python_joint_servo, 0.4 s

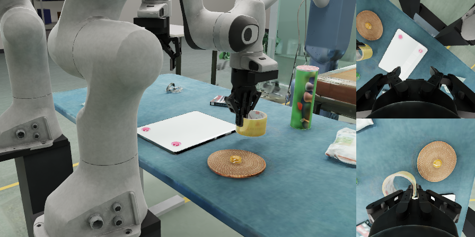R joints 8 9 3 -143 -1 152 58, 463 -164 88, -1 0 -100, -100 2 1, 8. L joints -13 -23 -12 -155 -6 133 77, 347 94 212, 0 0 -100, -62 78 0, 85. Camera -265 -823 449, 56 75 -35, 80 -60 0
right.servo_j([0.143, 0.161, 0.047, -2.493, -0.022, 2.645, 1.004])
right.gripper.move(0.008)
left.servo_j([-0.231, -0.396, -0.203, -2.712, -0.102, 2.315, 1.337])
left.gripper.move(0.085)

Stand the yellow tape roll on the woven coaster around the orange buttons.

right.servo_j([0.090, -0.072, 0.010, -2.811, -0.003, 2.737, 0.899])
right.gripper.move(0.000)
